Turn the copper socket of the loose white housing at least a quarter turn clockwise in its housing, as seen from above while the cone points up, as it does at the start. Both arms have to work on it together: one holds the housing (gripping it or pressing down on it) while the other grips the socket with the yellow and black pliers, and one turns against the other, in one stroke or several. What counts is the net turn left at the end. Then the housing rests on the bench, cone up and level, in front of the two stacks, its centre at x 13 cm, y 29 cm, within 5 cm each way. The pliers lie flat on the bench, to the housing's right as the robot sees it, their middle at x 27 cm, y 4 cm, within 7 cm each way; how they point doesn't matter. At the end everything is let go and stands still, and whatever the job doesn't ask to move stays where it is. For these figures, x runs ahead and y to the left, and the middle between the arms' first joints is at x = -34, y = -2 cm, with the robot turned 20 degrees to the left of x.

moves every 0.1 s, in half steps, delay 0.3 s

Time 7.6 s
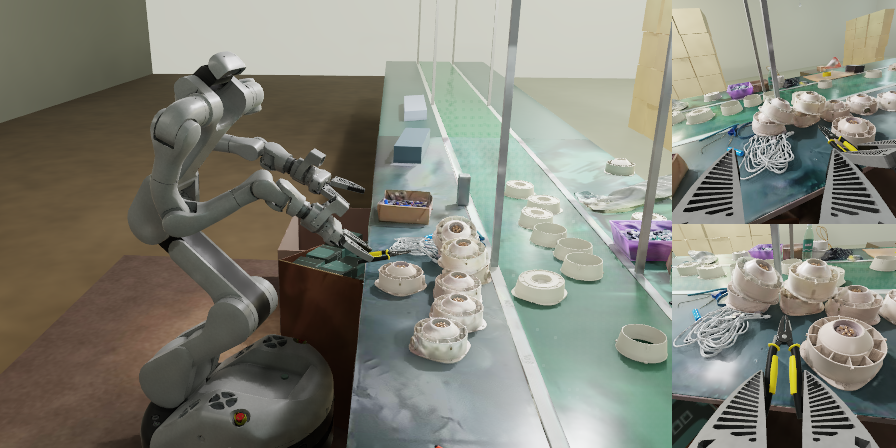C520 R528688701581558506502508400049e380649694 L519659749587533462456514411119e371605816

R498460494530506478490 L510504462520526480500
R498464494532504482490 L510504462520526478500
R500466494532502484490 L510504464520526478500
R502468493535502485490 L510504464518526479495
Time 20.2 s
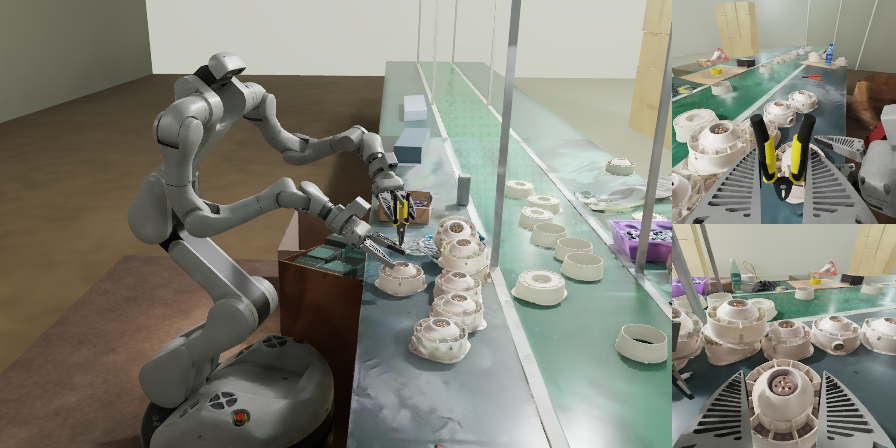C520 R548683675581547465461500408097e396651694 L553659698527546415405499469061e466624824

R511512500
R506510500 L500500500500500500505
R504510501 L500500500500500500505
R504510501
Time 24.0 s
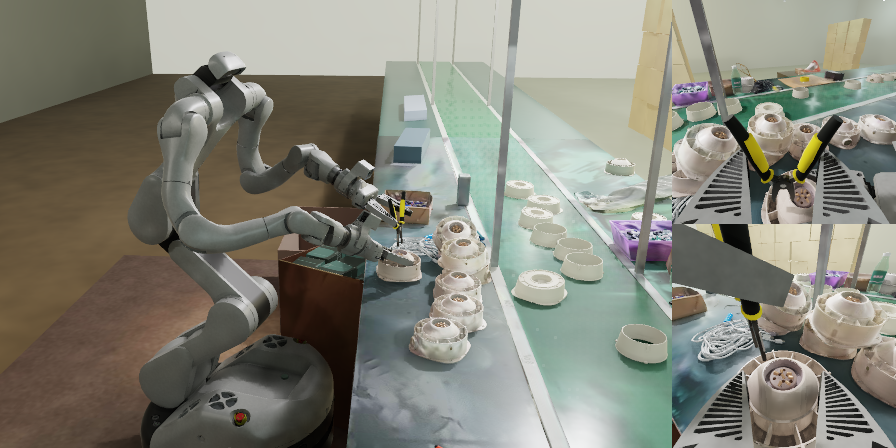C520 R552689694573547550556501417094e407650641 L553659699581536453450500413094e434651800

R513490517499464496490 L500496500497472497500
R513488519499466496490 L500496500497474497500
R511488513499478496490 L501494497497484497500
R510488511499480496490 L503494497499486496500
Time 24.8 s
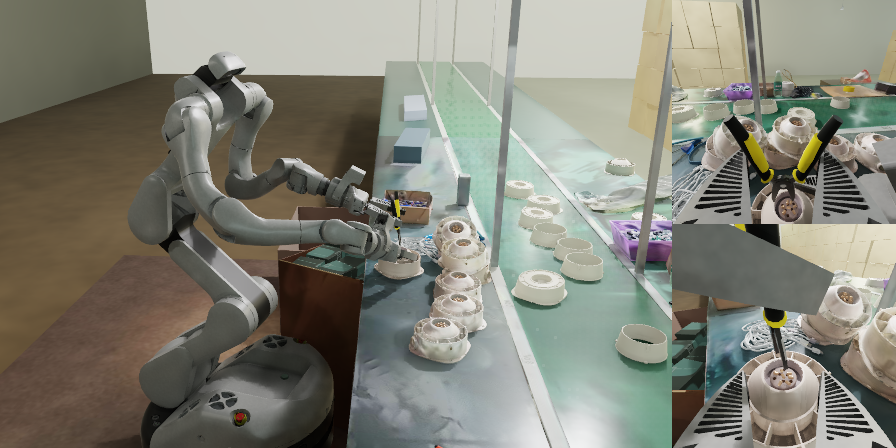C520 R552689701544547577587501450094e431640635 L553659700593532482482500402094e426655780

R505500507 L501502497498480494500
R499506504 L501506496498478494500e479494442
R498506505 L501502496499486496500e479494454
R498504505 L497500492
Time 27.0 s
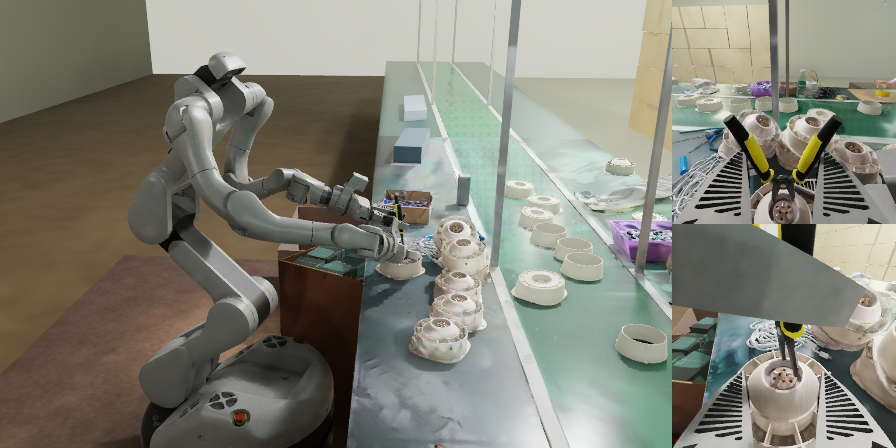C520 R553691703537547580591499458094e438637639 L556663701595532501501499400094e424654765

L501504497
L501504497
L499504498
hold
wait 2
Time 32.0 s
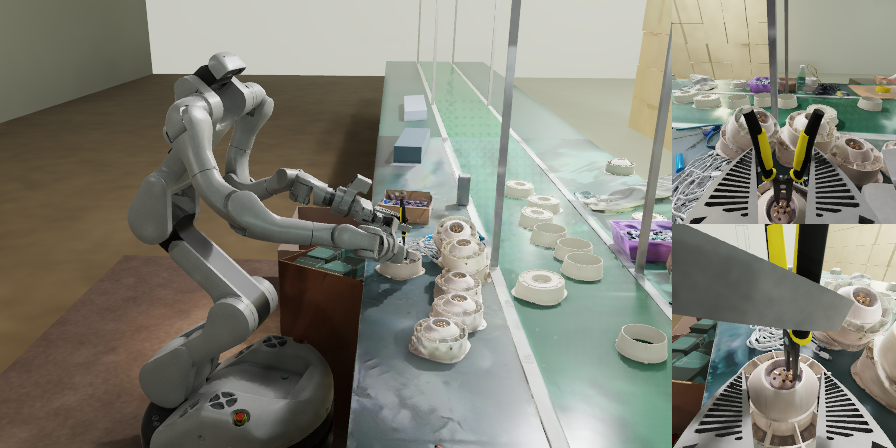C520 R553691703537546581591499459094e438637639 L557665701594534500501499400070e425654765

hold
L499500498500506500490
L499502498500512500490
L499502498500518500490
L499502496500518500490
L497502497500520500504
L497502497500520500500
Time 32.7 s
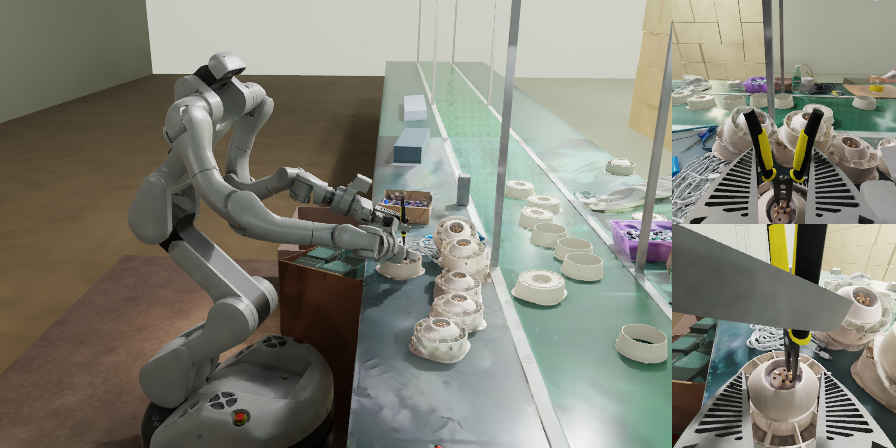C520 R553691703537546580591499459094e438637639 L558665701594534495495499400069e425655768

L496502495502522499500
L496502495502522499490
L494502496502524499490
L494502496500524500504
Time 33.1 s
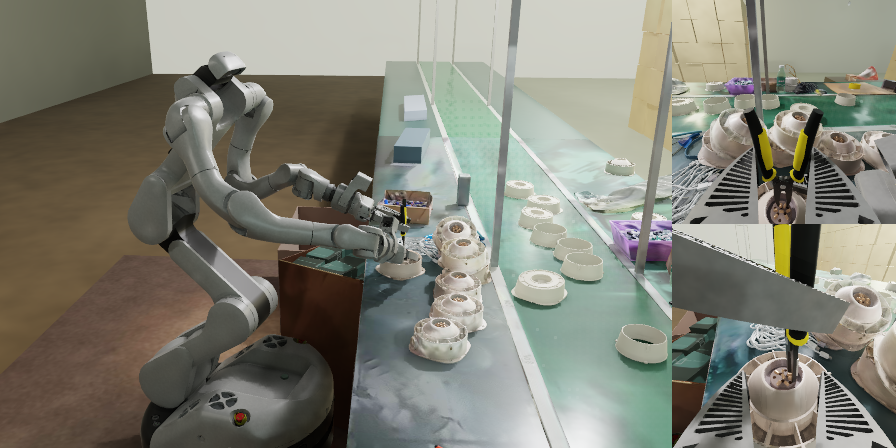C520 R553691703537546580591499459094e438637639 L557665700592534482481498402069e426655778

L495502498500526500500
L494504496503526501500
L494504496503526501500
L494502496502526499500
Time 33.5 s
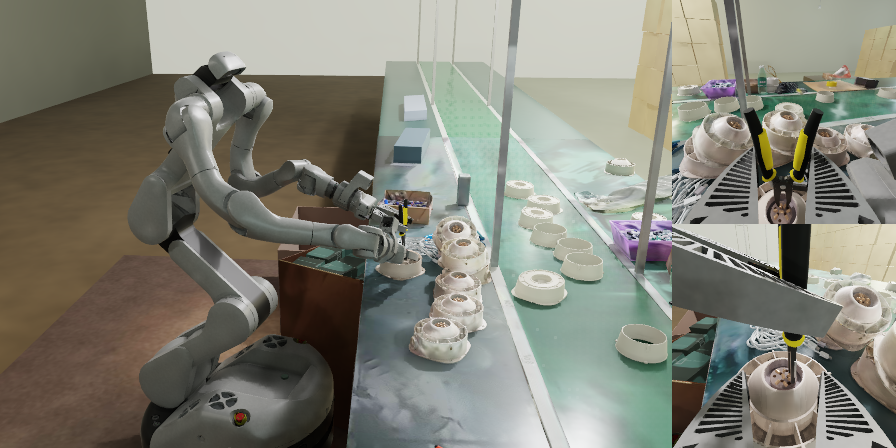C520 R553691703537546580591499459094e438637639 L557665699588533466465498406069e428654789

L494502496502528499500
L494502496500528500500
L495502498500528500500
L496502495500528500500
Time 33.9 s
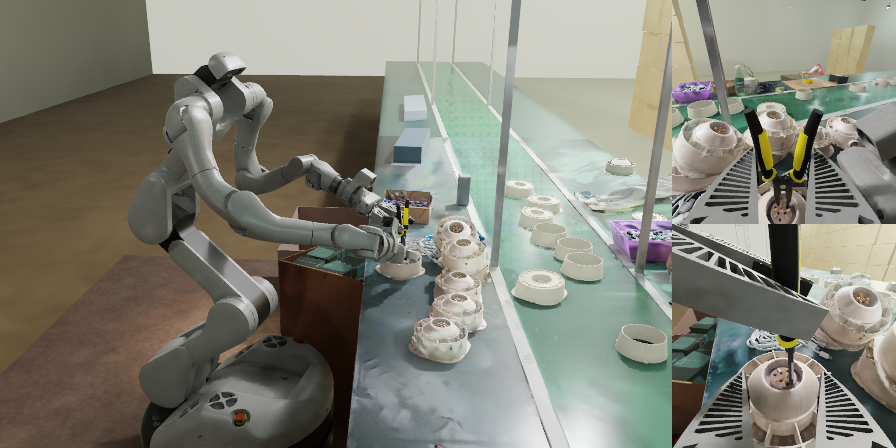C520 R553691703537546580591499459094e438637639 L556665698580534450448499415069e431651800

L496502495502528499500
L496502495502528499500
L496502495500528500500
L495502498500528500500
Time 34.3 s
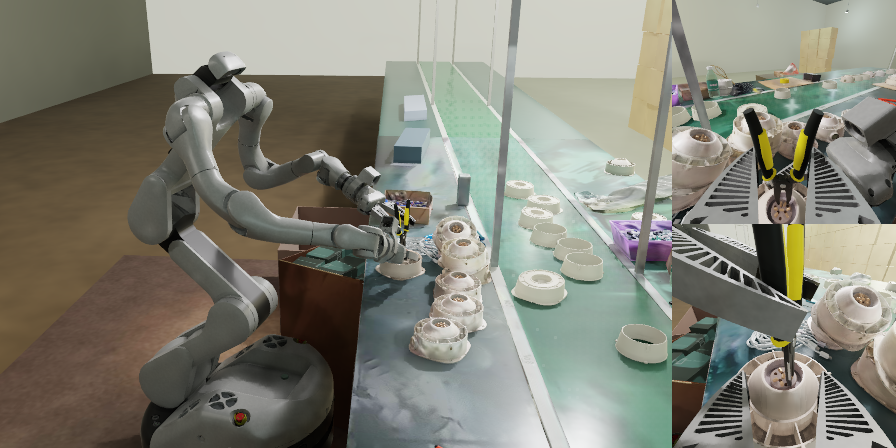C520 R553691703537546580591499459094e438637639 L555665698569534436432499427069e437646811

L495502498500528500500
L495502498500530500500
L495502498500530500500
L495502498500528500500
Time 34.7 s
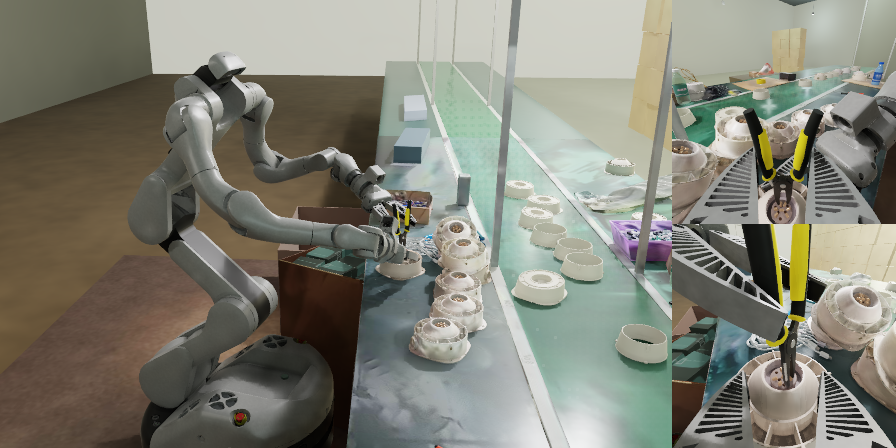C520 R553691703537546580591499459094e438637639 L554665697555534423419499442069e444640818

L495502498501526502500
L497502497501526502500
L495502498500528500500
L495502498500526500500
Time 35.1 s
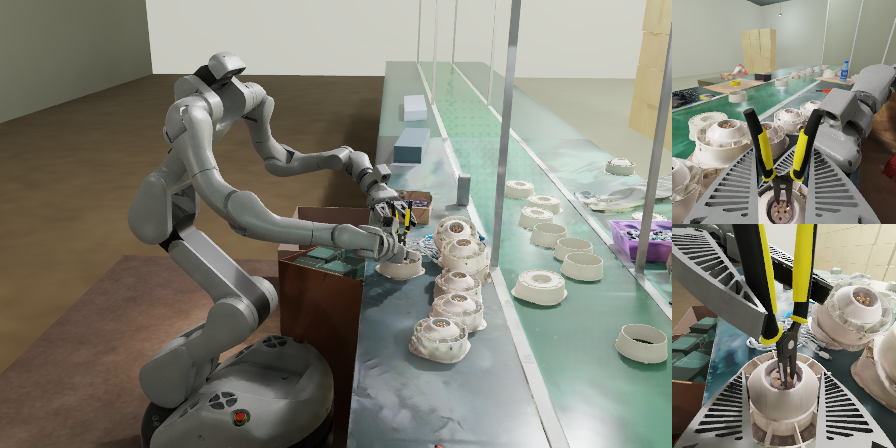C520 R553691703537546580591499459094e438637639 L553665697538533414409499459069e453634822

L496502499500524500500
L496502499500524500500
L496502499501524502500
L496502499501524502500
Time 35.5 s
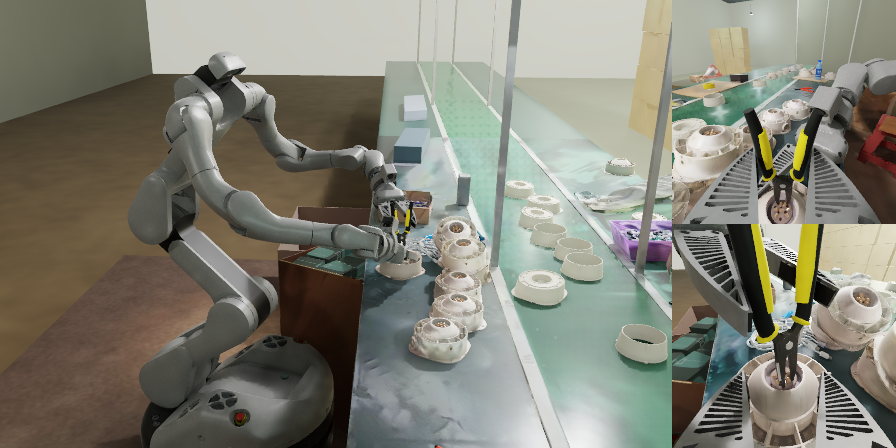C520 R553691703537546580591499459094e438637639 L552665697522533408403499477069e463629822

L496500499500524500500
L496500501500522500500
L498500501500520500500e550466486
L498500501500518500500e550462486
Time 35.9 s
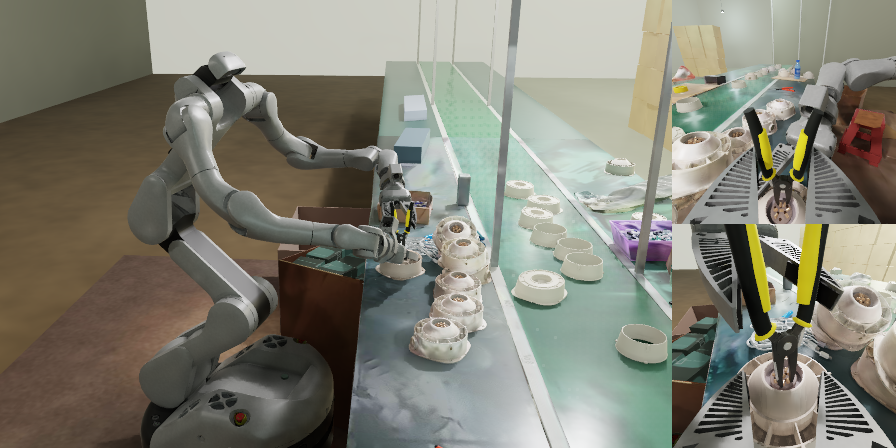C520 R553691703537546580591499459094e438637639 L551665697506533406400499493069e473626819

L499500504502518499500
L499502504502516499500
L501500502502508499500
Le513486500
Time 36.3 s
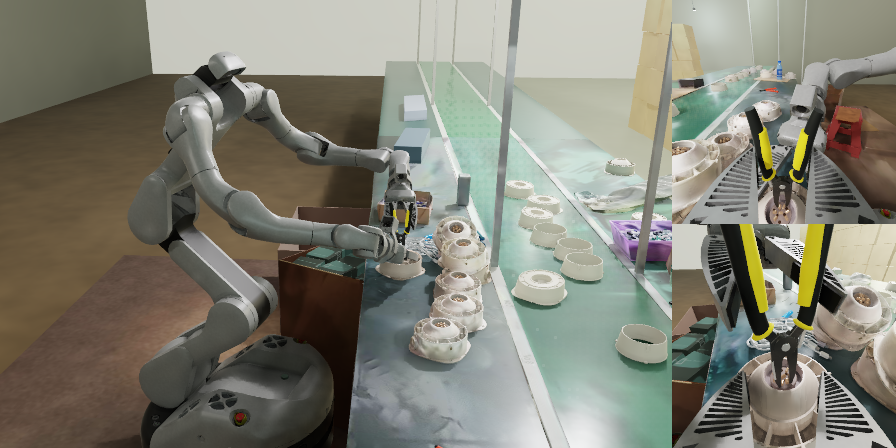C520 R553691703537546580591499459094e438637639 L550665697493533406400499507069e482621815

Le508488504
hold
hold
hold
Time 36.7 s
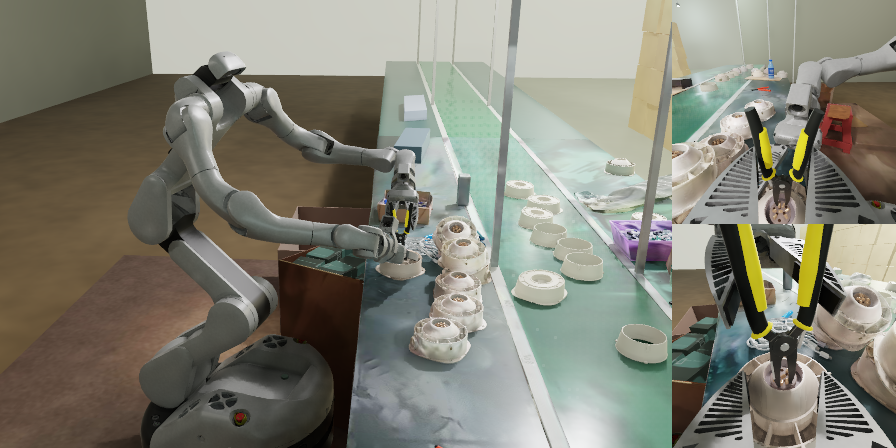C520 R553691703537546580591499459094e438637639 L550665697488534407401499513069e486618813

R499502498501488502490
R497500499501478502490
R503500501498484501490
R503500503497494499490
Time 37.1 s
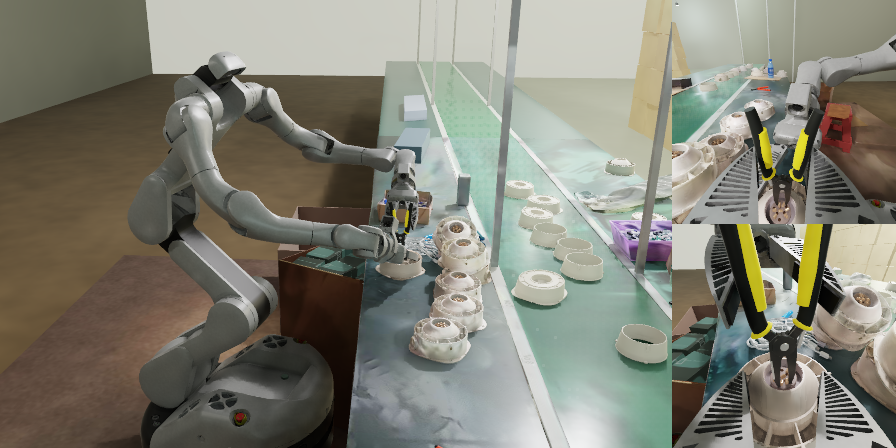C520 R553691703536546581592500460094e440636640 L550665697487534407401499513069e486618813

R501502504
R501502504
R501502504
R501502504
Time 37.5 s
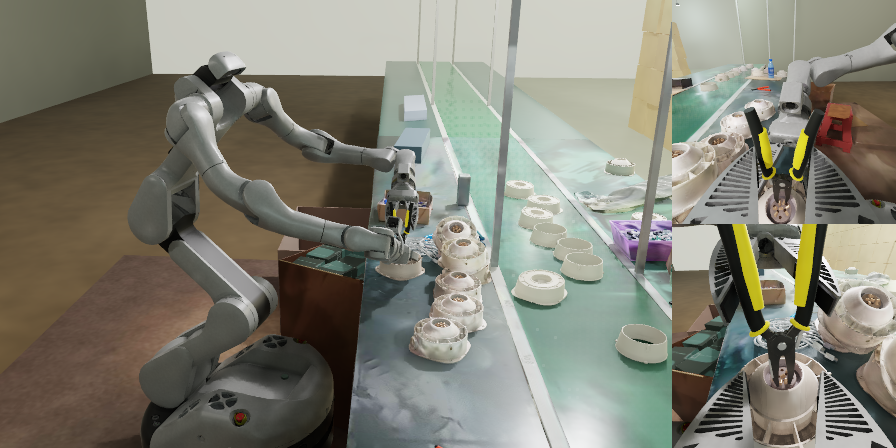C520 R553691703528546584595501468092e448631644 L550665697488534407401499513068e486618813

R501502504
R501502504
R501502504
R501502504
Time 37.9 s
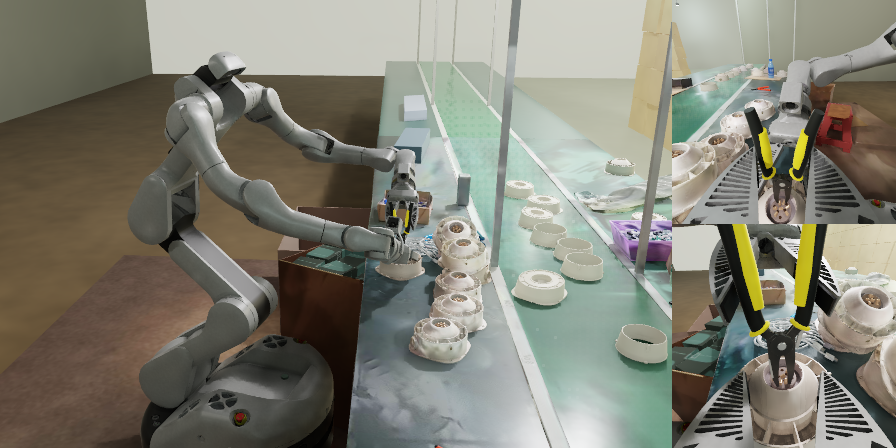C520 R553691703528546584595501468092e448631644 L550665697488534407401499513068e486618813

R501502504
R501502504
R501502504
R501502504 L500500500500502500514
R501502504 L500500500500502500505
R501502504
R501502504
R501502504
R501502504
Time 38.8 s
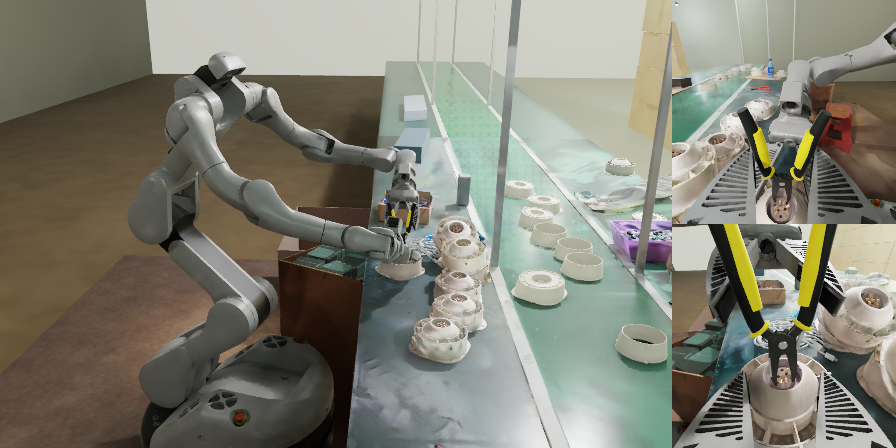C520 R553691703528546584595501468092e448631644 L551665697487534407401499513075e487617813

R501502504
R501502504 L500496500
R501502504 L500492500
R501502504 L500484500
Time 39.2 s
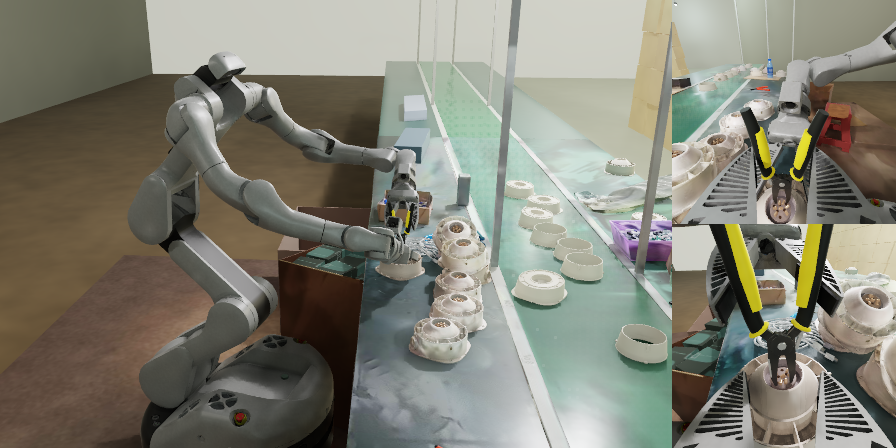C520 R553691703528546584595501468092e448631644 L550665697487534407401499514074e487617813

R501502504 L503476501e508468516
R501502504 L503484501e507470514
R501502504 L509492507
R501502504 L503496501
R501502504
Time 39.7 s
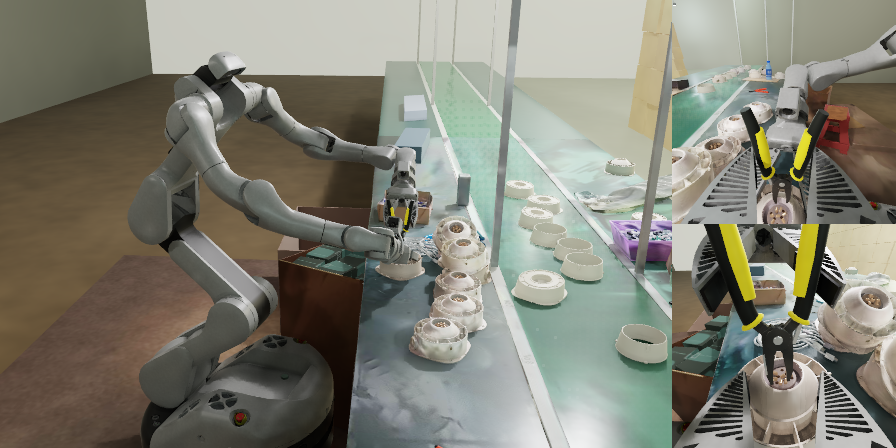C520 R553691703528546584595501468092e448631644 L549663697486534407401498514074e487615814

R501502504
R501502504
R501502504
R501502504
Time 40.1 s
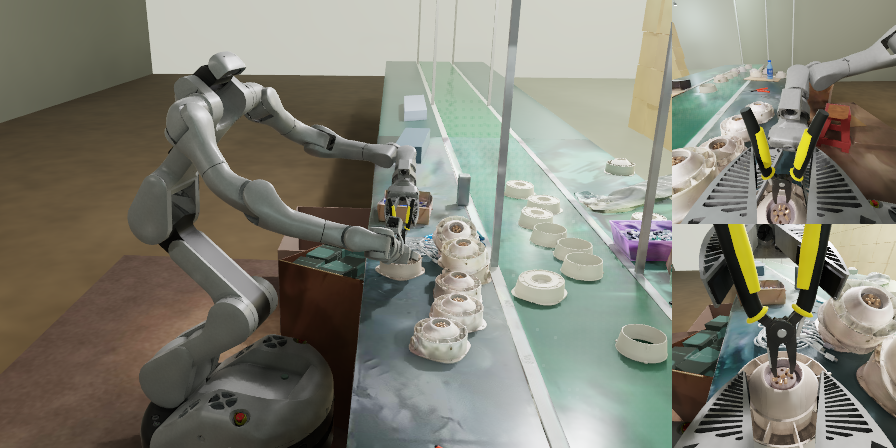C520 R553691703528546584595501468092e448631644 L550662697487534407401499514074e488613815

R501502504
R501502504
R501502504
R501502504
R501502504
R501502504499500498514 L500490500500500500494
R501502504499500498507 L500480500500500500494
R501502504499500498505 L503474501501498502488
L505470502500498500488e505470513
R497484499 L503482503500500500488e509470512
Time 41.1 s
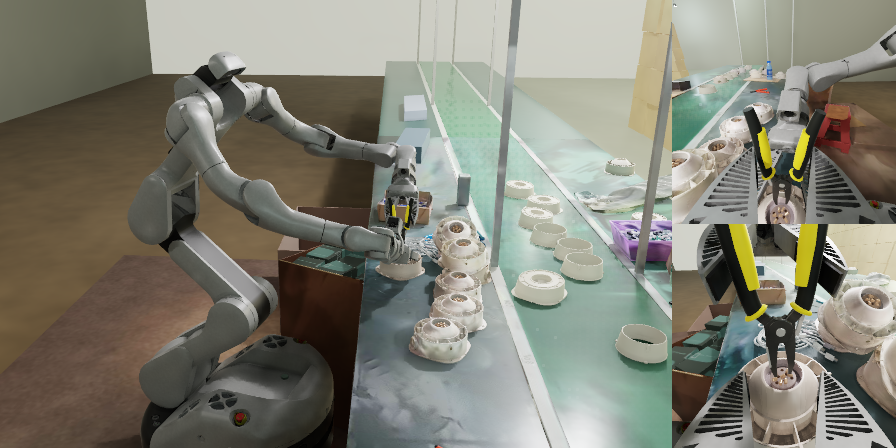C520 R553691703528547584595501468096e448631644 L550661697487534407401499514070e488613815

R497466492 L507490506501500497488
R493462464502504499507e471498445 L508494504499498498494
R489464442504508499507e459500434 L504498501500500500494
R489470423501510497505 L502498499500500500494e507484502
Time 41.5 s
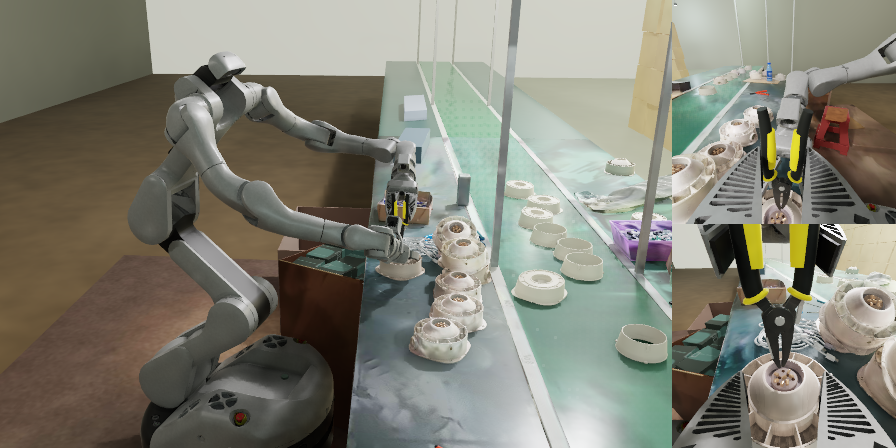C520 R552690703528547583595500468099e446632642 L550657697487534407401498514057e488609817

R494480453504508499500 L502498499500500500504e508480504
R486486456504508499507 L499484481505494496500
R476480447506510498507 L485478452508488499500
R471482434506510498500 L469482445511488502500
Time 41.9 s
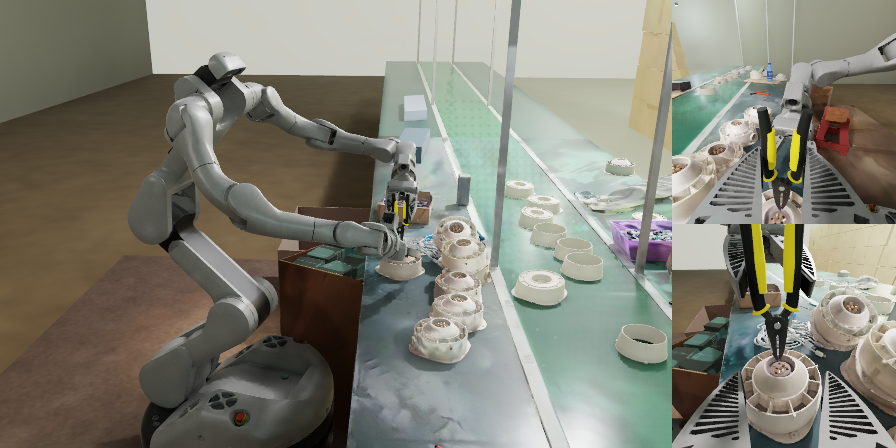C520 R550685692532546583593500464104e439632632 L550657697487534407401498513056e489607817

R480492458502506499500 L476496468510494503500
R475492462504506499500e459494464 L478500468507492502500
R466488453506508498500e441494456 L480500450509486501500
R456494437503510497500 L467500440512486504500
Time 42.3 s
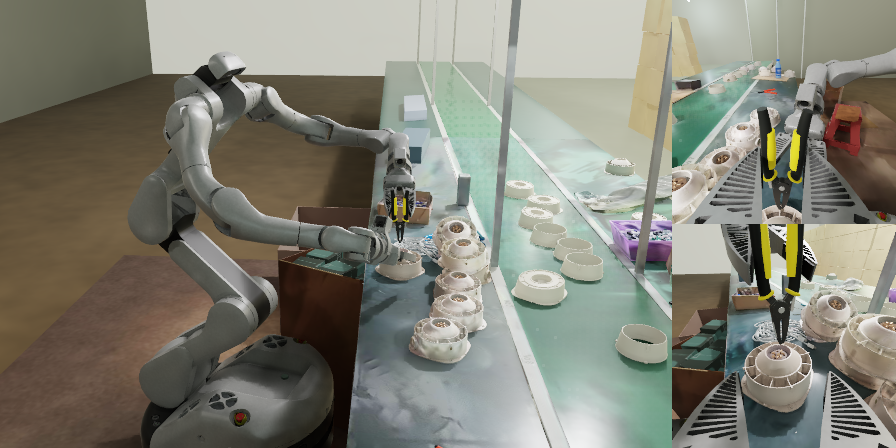C520 R546683682537545581591500458110e431633625 L548652689494538408400500506056e488604820

R474494463503508497500 L474502463510494503500
R470496464504506499506 L475504462507494502500
R464488454505508496506 L477514449510488503500
R455492442505510496500 L464516437512488504500
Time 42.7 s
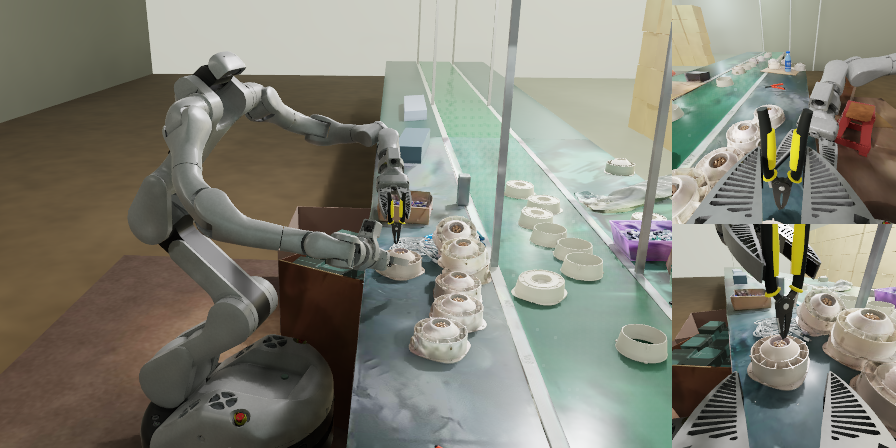C520 R539682673542543580588500453110e421632618 L545650680502544410400500497056e488604820

R471496466503506497500 L472510459508494504500
R471496466503506497500 L471520462508494504500
R466488453507508495500 L475540456510490505500
R455494442505510496500 L463546445510492505500
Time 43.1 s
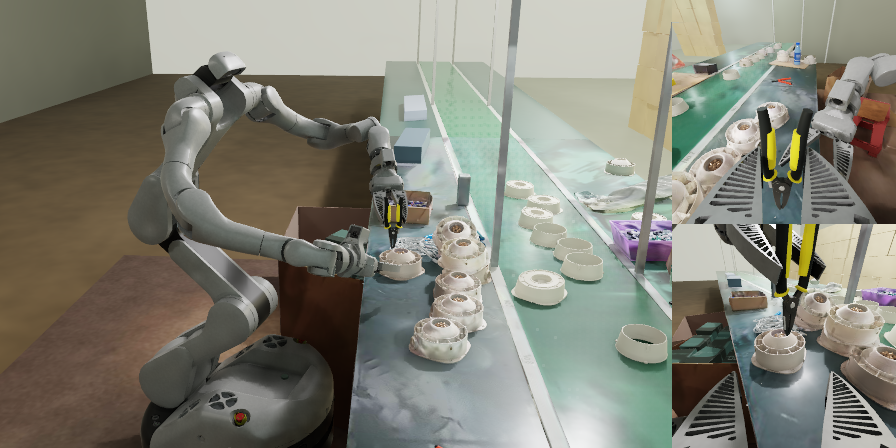C520 R532682664547541578586500449114e411631614 L542651670510549413401500489056e490607815

R470496464504506499500 L474530465508496504500e508532463
R471494466504506499505 L472536470506496504500e504532464
R464488454505508496505 L474554465508494504500
R454492444504510494500 L466568459510494505500
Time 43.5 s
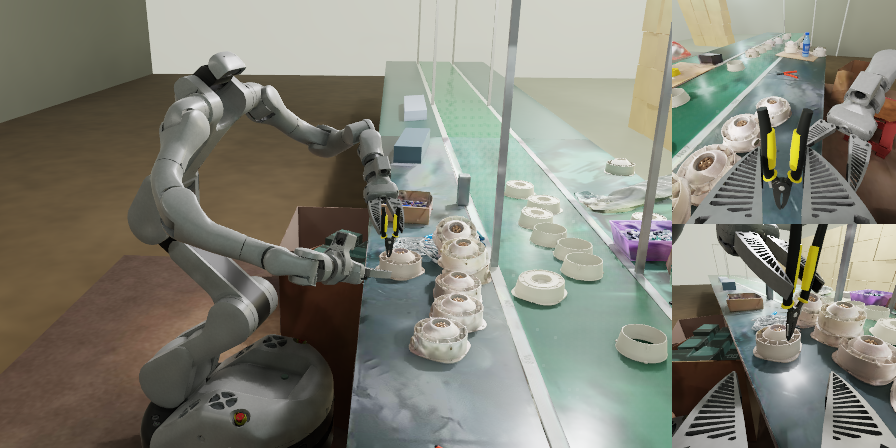C520 R525682655552538577583500444114e402630611 L539656662515554417402500482056e493613808

R471496466503506497500 L478544474505496502500
R470498464503506497500 L477546477505498502500
R465488451506508493500 L478562474508496504500
R455494442505508496500 L474570469508496504500
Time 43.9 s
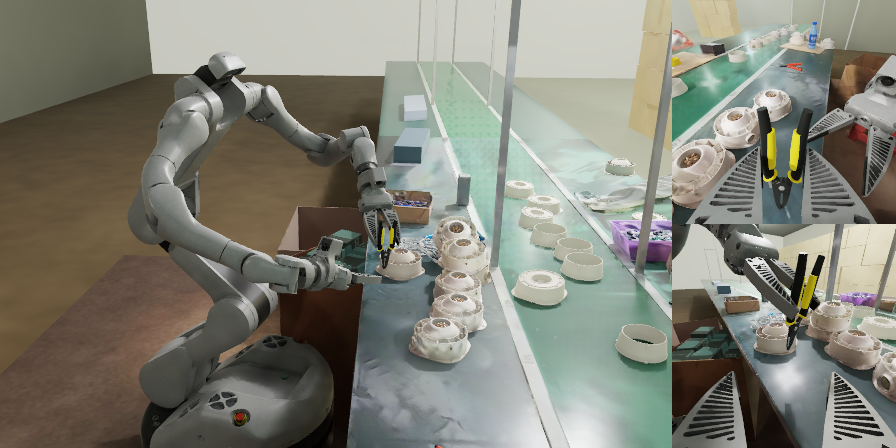C520 R518682646556536575580500440118e394627609 L537664656519557420403500477056e493620800

R472496463503506497500 L480550482505498502500
R472494463503506497500 L484536491505500502500
R463490452504508494500 L491534493505502502500
R455492442504508494500 L489538493507502502500e513490489
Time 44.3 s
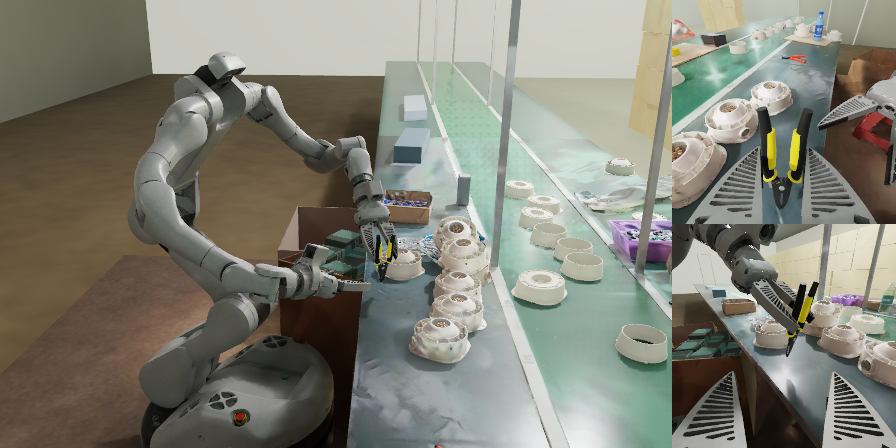C520 R511682637560533573577500436118e388625608 L535673651522560423404500473056e493624795

R472496465503506497500 L492524495
R474494465503506497500 L495520491504502501500
R465488451504508494500 L495528487505502502500
R455492442504508494500 L496530482507502502500
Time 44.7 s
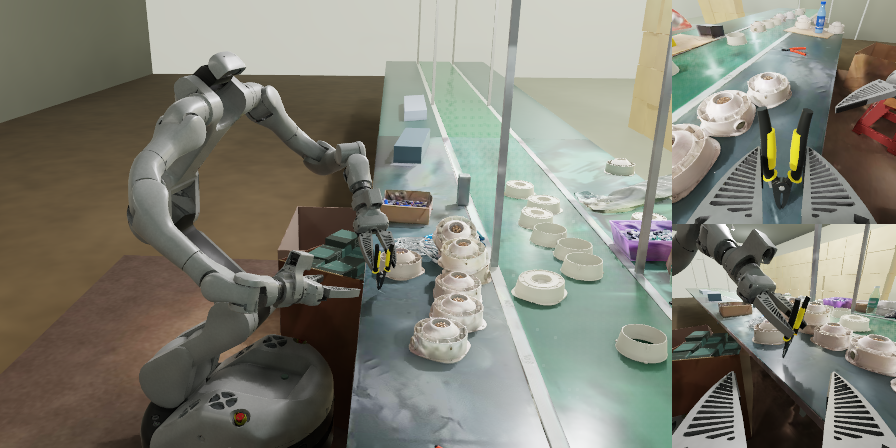C520 R503682628564530570574500433118e383624608 L534678650522562424404500472056e493625792

R472494465502506495500 L494520489505502502500
R495494487 L496520482505502502500
R503490497 L497530474510502503500
R507488495 L498532467510504503500e526478450
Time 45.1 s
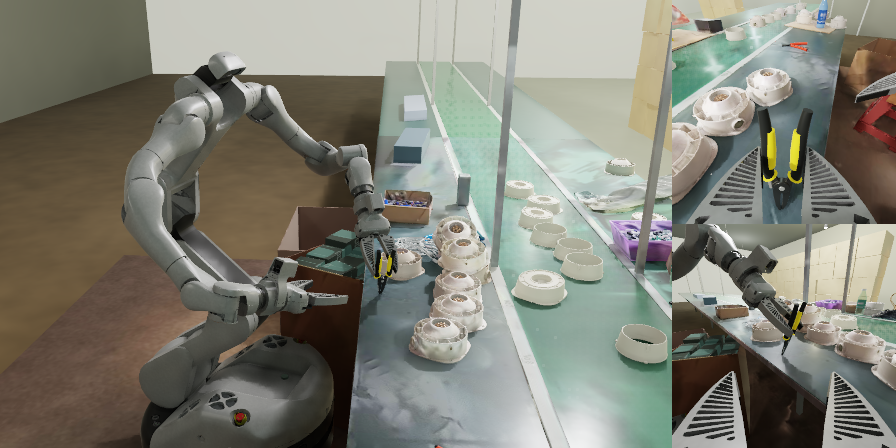C520 R496682619568527568571501429118e380624609 L535681647521564426404500472056e495624788

R508488497 L498532467510504503500e526476450
R508488497 L500534470511502502500
R506490500 L500538472511502502500
R504494501 L499540475511502502500
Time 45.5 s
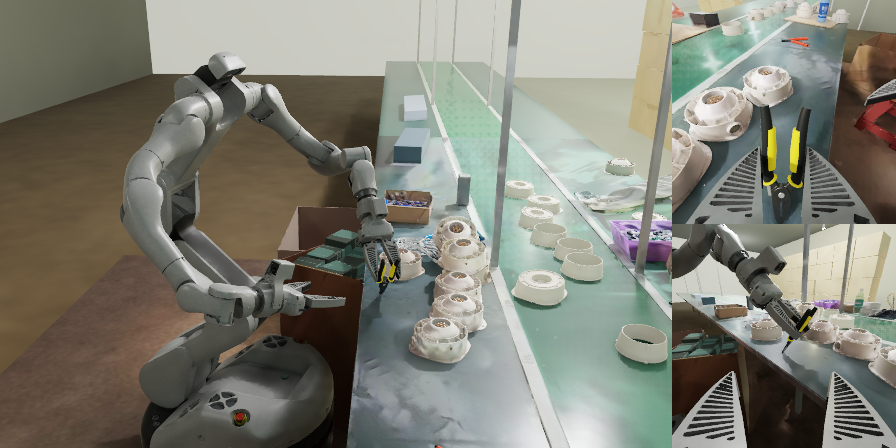C520 R495682619569527568570500429118e379624609 L537684641520566428404499473056e498623781

R502496499 L500542477510502503500
L498542482510502503500
L497538486509502501500
L496532489507502502500
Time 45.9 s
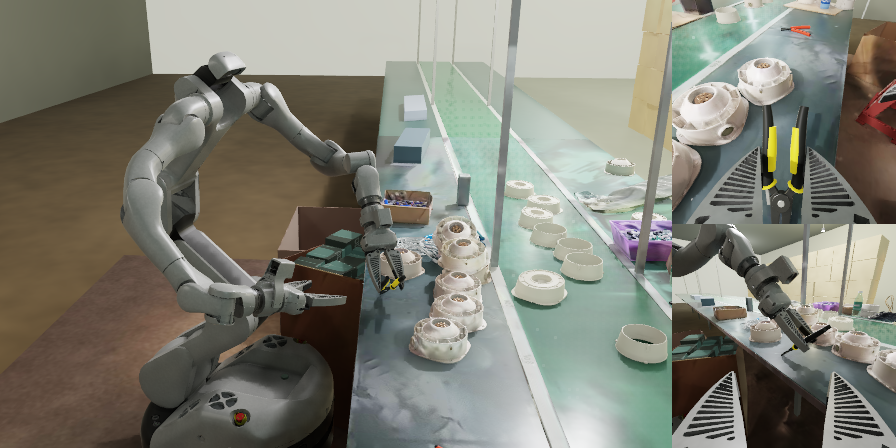C520 R495681618569526567570500428118e379624609 L539690635519571432404499472056e501620771

L496522495
L495520498
L495522498504502499500
L497522499e509484488
